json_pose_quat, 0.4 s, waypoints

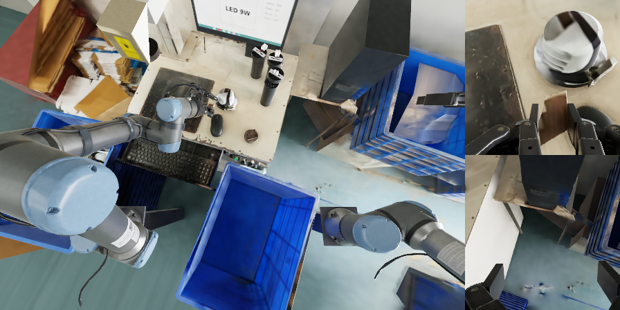R 366 -543 421, 48 -1 -88, -2 -100 1, 87. L 538 117 71, 48 -31 -82, -55 -84 0, 30. Camera 102 0 868, 24 0 -97, 0 -100 0
{"right": {"position": [0.366, -0.543, 0.421], "rotation": [0.005, 0.969, -0.007, 0.247], "gripper": 0.087}, "left": {"position": [0.538, 0.117, 0.071], "rotation": [0.085, 0.914, -0.274, 0.288], "gripper": 0.030}}

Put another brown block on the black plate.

{"left": {"position": [0.624, 0.256, 0.065], "rotation": [0.098, 0.900, -0.317, 0.283], "gripper": 0.000}}
